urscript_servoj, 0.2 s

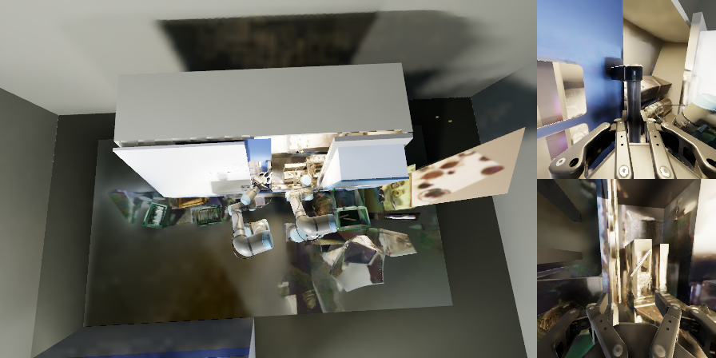R joints -79 -100 -132 -28 87 -83, 476 -273 264, 17 1 -99, 98 6 17, 87. L joints -71 -81 -145 17 37 11, 487 22 553, 76 -59 -27, -55 -81 22, 28. Camera 162 34 2226, 16 0 -99, 2 -100 0
servoj([-1.3738, -1.7532, -2.3057, -0.4967, 1.5260, -1.4461]) # right
rq_move(1) # right
servoj([-1.2329, -1.4190, -2.5314, 0.2893, 0.6442, 0.1918]) # left
rq_move(175) # left

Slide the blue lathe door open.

servoj([-1.3608, -1.8239, -2.2674, -0.4971, 1.5233, -1.3331]) # right
rq_move(116) # right
rq_move(176) # left
